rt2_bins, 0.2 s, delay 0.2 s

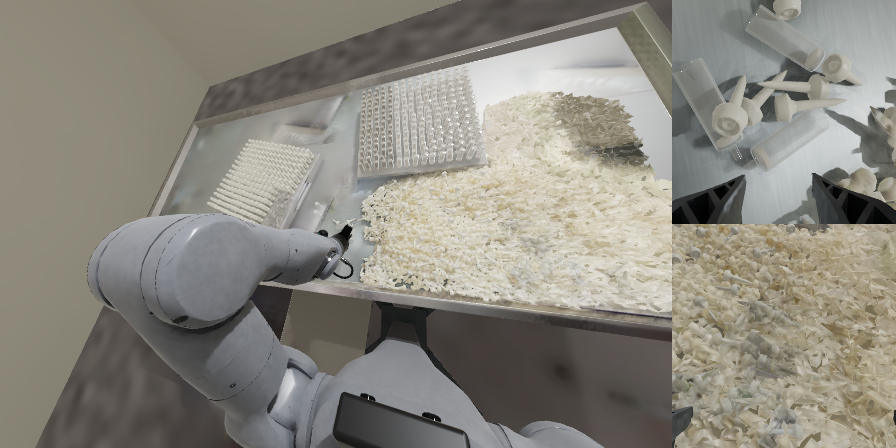R 250 -492 206, 69 42 -59, 51 -86 -1, 82. L 363 193 65, 45 -1 -90, 74 -55 38, 28. Camera 182 -4 725, 32 34 -88, 12 -94 -32

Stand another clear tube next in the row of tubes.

0 128 128 128 128 128 128 2 129 128 128 91 137 205 170
